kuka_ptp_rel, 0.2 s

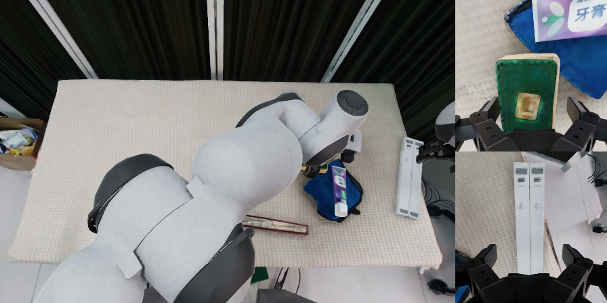R joints -16 16 -21 -125 8 139 -70, 452 -580 126, -1 0 -100, -28 -96 0, 85. L joints -39 47 -9 -88 7 134 5, 488 -256 30, -2 0 -100, -98 17 2, 85. Camera 180 2 848, 37 -1 -93, 3 -100 2

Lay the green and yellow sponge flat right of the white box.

R: GRIP(85.0)
L: PTP_REL {A1 -0.06, A2 -0.12, A3 0.09, A4 -0.12, A5 -0.10, A6 0.05, A7 0.05}
L: GRIP(81.8)
